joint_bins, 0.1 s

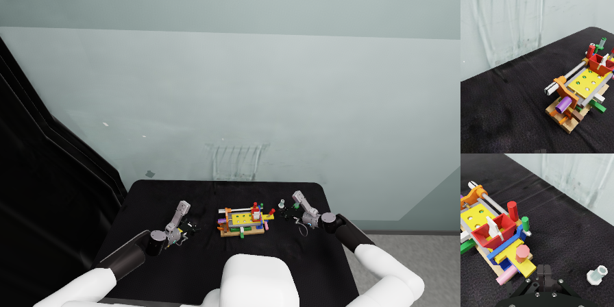R joints 79 58 -107 -79 75 -2 28, 554 -193 151, 51 71 -50, 81 -59 -1, 0. L joints -88 89 112 -122 -79 17 4, 434 235 178, 66 -43 -62, -54 -84 0, 0. Camera -79 65 1197, 70 2 -71, 5 -100 3

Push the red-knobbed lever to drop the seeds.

127 127 128 128 128 127 127 0 128 128 128 128 128 128 128 0
